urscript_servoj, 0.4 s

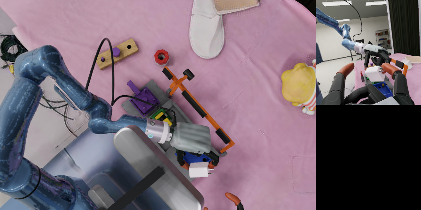R joints 15 -89 -10 -93 -89 85 71, 284 -171 208, 18 97 15, 97 -16 -17, 59, tips 29 92 127, 23 141 141, 4 69 73, -14 77 68, -33 79 67. L joints -51 -97 -18 -93 70 38 11, 317 -71 149, -30 -61 -74, 77 -61 19, 49, tips -17 89 124, -3 132 151, 7 71 81, 25 77 72, 45 80 77. Camera 223 -9 1374, 10 11 -99, 74 -67 0
servoj([0.2531, -1.5487, -0.1747, -1.6301, -1.5509, 1.4901, 1.2443]) # right
rq_move(111) # right
set_thumb([0.029, 0.092, 0.127]) # right
set_index([0.023, 0.141, 0.141]) # right
set_middle([0.004, 0.069, 0.073]) # right
set_ring([-0.014, 0.077, 0.068]) # right
set_little([-0.033, 0.079, 0.067]) # right
servoj([-0.8928, -1.6983, -0.3057, -1.6250, 1.2143, 0.6679, 0.1957]) # left
rq_move(129) # left
set_thumb([-0.017, 0.089, 0.124]) # left
set_index([-0.003, 0.132, 0.151]) # left
set_middle([0.007, 0.071, 0.081]) # left
set_ring([0.025, 0.077, 0.072]) # left
set_little([0.045, 0.080, 0.077]) # left

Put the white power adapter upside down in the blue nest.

servoj([0.2531, -1.5487, -0.1753, -1.6302, -1.5505, 1.4901, 1.2454]) # right
rq_move(93) # right
set_index([0.023, 0.140, 0.141]) # right
set_ring([-0.014, 0.077, 0.067]) # right
servoj([-0.9913, -1.6297, -0.2702, -1.6190, 1.2441, 0.6335, 0.3482]) # left
rq_move(255) # left
set_thumb([-0.017, 0.089, 0.125]) # left
